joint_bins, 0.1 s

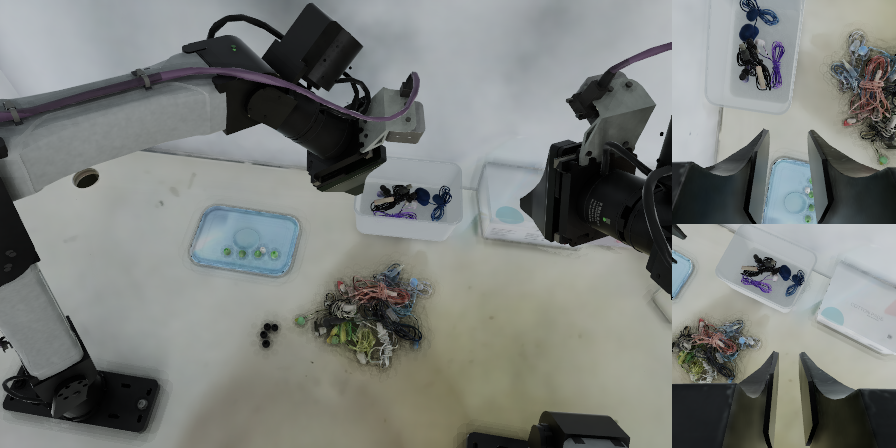R joints 5 49 57 -43 -21 -10, 246 -231 257, 73 43 -53, 47 -88 -5, 16. L joints -43 102 89 -40 19 34, 305 -23 181, 20 -63 -75, -98 -16 -13, 32. Camera -107 -58 715, 53 8 -85, 16 -99 0

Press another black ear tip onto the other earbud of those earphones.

128 128 128 128 128 128 48 128 128 128 128 128 128 91
